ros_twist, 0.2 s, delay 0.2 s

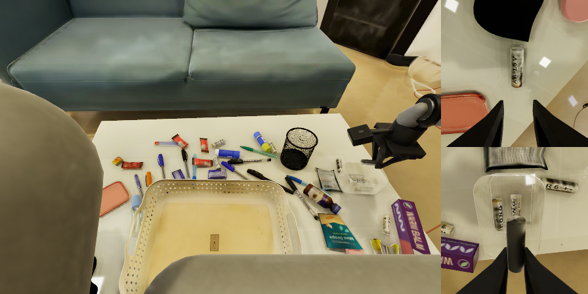R 421 -347 93, 0 0 -100, 100 -8 0, 15. L 257 403 68, -1 0 -100, -56 83 1, 27. Base. Camera 65 61 521, 69 -1 -72, 0 -100 1

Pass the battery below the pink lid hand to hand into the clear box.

right_twist: {linear: {x: 0.018, y: 0.004, z: -0.051}, angular: {x: -0.01, y: -0.06, z: 0.02}}
right_gripper: {position: 0.000}
left_twist: {linear: {x: -0.059, y: -0.041, z: -0.060}, angular: {x: 0.00, y: -0.01, z: -0.05}}
left_gripper: {position: 0.028}
cmd_vel: {linear: {x: 0.000, y: 0.000}, angular: {z: 0.00}}
